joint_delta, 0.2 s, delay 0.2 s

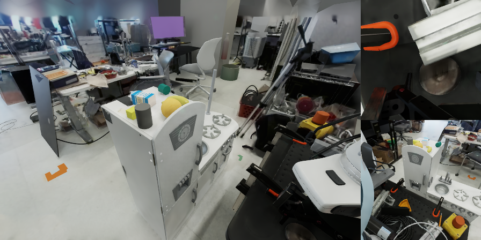R joints 43 14 -4 -170 -19 184 -28, 210 207 2, -1 -1 -100, -100 8 1, 87. Camera 312 462 367, 59 -58 -57, -70 -71 0

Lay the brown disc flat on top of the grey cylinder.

R510513489504497518506499
